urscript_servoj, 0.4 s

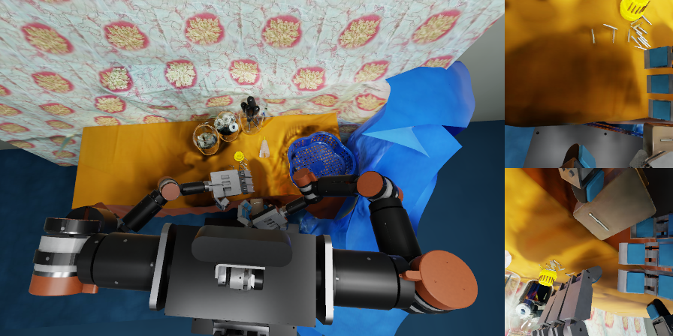R joints 165 -96 -49 69 -151 -40 -23, 245 -29 14, 80 30 -52, 27 -95 -14, 40, tips -99 -61 139, -112 -130 143, -72 -125 130, -45 -140 127. L joints -95 -76 -51 96 -68 -39 -112, 275 99 73, 4 28 -96, 73 -66 -16, 86, tips -104 51 143, -125 155 144, -95 169 142, -64 179 139. Camera 36 -15 1238, 31 2 -95, 7 -100 0
servoj([2.8884, -1.6730, -0.8559, 1.1992, -2.6355, -0.6974, -0.3996]) # right
rq_move(183) # right
set_thumb([-0.099, -0.061, 0.139]) # right
set_index([-0.112, -0.130, 0.143]) # right
set_middle([-0.072, -0.125, 0.130]) # right
set_ring([-0.045, -0.140, 0.127]) # right
servoj([-1.6617, -1.3280, -0.8933, 1.6796, -1.1802, -0.6842, -1.9493]) # left
rq_move(104) # left
set_thumb([-0.104, 0.051, 0.143]) # left
set_index([-0.125, 0.155, 0.144]) # left
set_middle([-0.095, 0.169, 0.142]) # left
set_ring([-0.064, 0.179, 0.139]) # left

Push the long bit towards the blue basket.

servoj([2.8900, -1.6410, -0.7893, 1.2577, -2.7172, -0.6391, -0.3567]) # right
rq_move(185) # right
set_middle([-0.072, -0.125, 0.131]) # right
servoj([-1.7019, -1.2902, -0.8810, 1.6841, -1.2166, -0.6804, -1.9698]) # left
rq_move(156) # left
set_thumb([-0.102, 0.060, 0.139]) # left
set_index([-0.107, 0.127, 0.140]) # left
set_middle([-0.079, 0.141, 0.138]) # left
set_ring([-0.049, 0.152, 0.132]) # left
